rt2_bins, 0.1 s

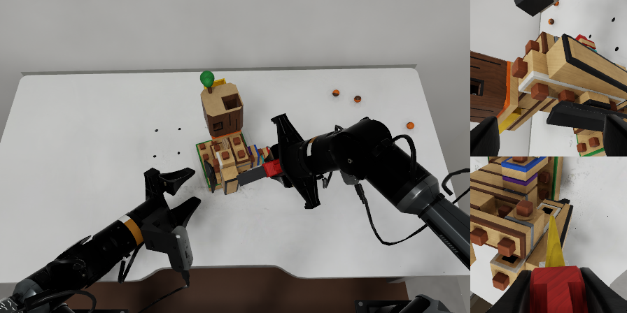R 271 -69 250, 27 41 -87, -84 -33 -42, 26. L 244 92 216, 67 -65 -35, -51 -7 -86, 64. Camera -1 4 850, 44 0 -90, -2 -100 -1

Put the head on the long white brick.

0 129 131 130 121 120 138 255 128 129 128 128 128 129 89
